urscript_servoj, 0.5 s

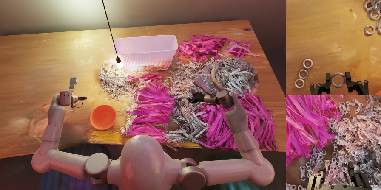R joints 127 81 -123 -99 60 48 47, 460 -312 232, 39 41 -82, 73 -68 0, 42. L joints -59 75 58 -83 -104 67 24, 469 490 117, 38 4 -93, 9 -100 0, 28. Camera 55 3 1198, 39 2 -92, 3 -100 -1
servoj([2.2115, 1.4163, -2.1400, -1.7206, 1.0420, 0.8381, 0.8246]) # right
rq_move(103) # right
servoj([-1.0307, 1.3028, 1.0067, -1.4551, -1.8195, 1.1745, 0.4211]) # left
rq_move(154) # left

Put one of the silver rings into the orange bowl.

rq_move(101) # right
servoj([-0.9412, 1.4732, 1.0421, -1.9674, -2.0941, 1.0183, 0.6660]) # left
rq_move(255) # left
